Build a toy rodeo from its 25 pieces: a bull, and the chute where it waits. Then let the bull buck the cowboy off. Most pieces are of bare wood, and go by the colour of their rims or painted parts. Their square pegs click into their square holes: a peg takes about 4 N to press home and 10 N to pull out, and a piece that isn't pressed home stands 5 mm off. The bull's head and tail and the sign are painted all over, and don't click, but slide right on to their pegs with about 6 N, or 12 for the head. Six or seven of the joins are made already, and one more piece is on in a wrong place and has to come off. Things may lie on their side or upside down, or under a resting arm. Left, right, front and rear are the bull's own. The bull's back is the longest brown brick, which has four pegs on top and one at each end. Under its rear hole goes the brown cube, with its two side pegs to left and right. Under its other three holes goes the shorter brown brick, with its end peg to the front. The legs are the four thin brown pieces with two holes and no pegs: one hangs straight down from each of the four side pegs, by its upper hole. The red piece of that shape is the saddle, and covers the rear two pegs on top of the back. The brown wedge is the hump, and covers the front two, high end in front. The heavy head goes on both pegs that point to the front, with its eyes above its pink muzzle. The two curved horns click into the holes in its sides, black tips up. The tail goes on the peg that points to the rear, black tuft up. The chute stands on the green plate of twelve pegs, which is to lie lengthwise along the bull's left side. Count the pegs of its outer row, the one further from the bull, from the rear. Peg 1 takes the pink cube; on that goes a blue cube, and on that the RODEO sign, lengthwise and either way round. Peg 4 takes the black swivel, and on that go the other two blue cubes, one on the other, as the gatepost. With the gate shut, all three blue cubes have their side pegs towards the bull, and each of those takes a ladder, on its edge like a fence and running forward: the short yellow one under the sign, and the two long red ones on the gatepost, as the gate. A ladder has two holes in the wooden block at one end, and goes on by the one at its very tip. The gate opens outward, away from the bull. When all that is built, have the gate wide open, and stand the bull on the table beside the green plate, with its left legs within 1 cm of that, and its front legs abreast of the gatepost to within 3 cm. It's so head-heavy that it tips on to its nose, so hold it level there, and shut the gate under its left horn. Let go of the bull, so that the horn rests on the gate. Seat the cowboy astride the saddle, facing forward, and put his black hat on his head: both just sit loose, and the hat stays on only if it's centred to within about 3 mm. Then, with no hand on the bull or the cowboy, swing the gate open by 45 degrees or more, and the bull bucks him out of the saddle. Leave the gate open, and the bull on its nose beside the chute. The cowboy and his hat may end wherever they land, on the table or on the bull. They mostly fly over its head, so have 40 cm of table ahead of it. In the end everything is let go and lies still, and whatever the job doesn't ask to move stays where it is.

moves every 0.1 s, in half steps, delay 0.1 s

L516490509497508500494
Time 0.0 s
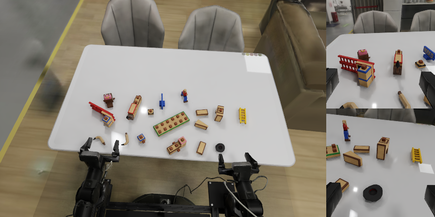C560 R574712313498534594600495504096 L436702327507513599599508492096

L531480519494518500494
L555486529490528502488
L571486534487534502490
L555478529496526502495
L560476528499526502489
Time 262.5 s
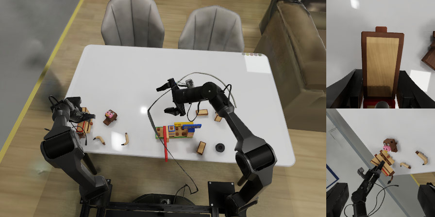C560 R497675360422559521533567434079 L398727362500597526600500501031

L498500499
L498500499
L500500497
L501500496
L504500495
L504500498
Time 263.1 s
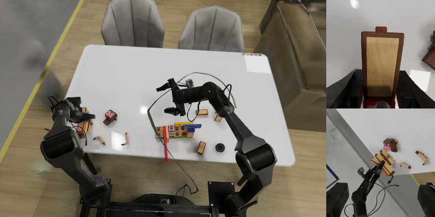C560 R497675360422559521533567434079 L398727362500597526600500501031

L506500500
L504500501
L502500501
L499500502
L497500500
L498500499
L500498497
L501498498
L503500497
L503502500
hold
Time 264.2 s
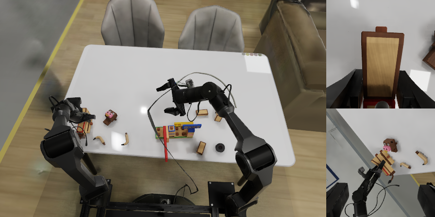C560 R497675360422559521533567434079 L398728362500597526600500501031

L505518491494498498490
L510536482488498495490
L518554463481500492490
L524572444474498488490
L525576440469498487490
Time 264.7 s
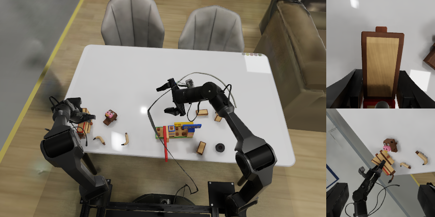C560 R497675360422559521533567434079 L398729362500597526600500502031

L527572441469500484490
L528568440469502481490
L525564443469502484490
L527564444466502487490
L528564443468500491490
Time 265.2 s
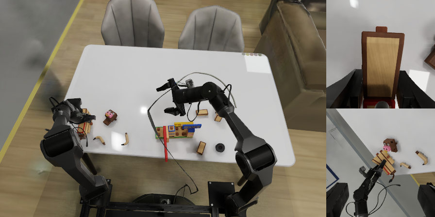C560 R497675360422559521533567434079 L398730362501597525600499502031

L527564444470498492490
L527564441472498492490
L527564441477496490490
L525564440478498486490
L525564440476498482490
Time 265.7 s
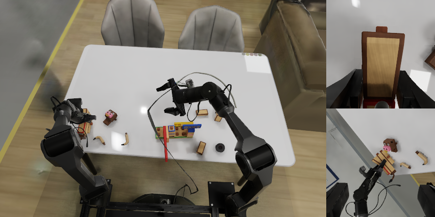C560 R497675360422559521533567434079 L398730362499597526600500503031

L527564441472502481490
L527564441469502481490
L518544463479502490490
L509524484489502498490
L504508495496502502490
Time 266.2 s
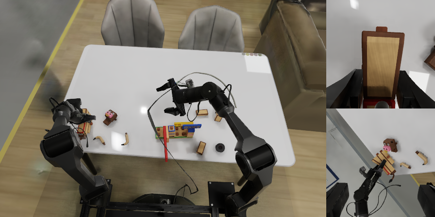C560 R497675360422559521533567434079 L398730362500596527600499503031

L499490507500502503490
L500492503
L502496501
L501496498
L501496498
L501496498
L503496500
L503496500
hold
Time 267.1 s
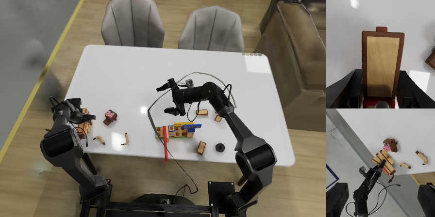C560 R497675360422559521533567434079 L398730362500597526600499502031

hold
hold
hold
R522514514492508488500 L500480500
R545528531486514477500 L498462499
R542528525487512478500 L498464499
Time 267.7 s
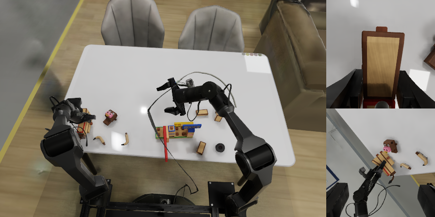C560 R498676361424561522533566433079 L398729362501597525600499502031

R553538527485514474492 L498456499
R559542530482518472492 L498450499
R551536523484516476500 L498456499
R559540527485520474495 L498470499
R563544528485522471500 L498486499
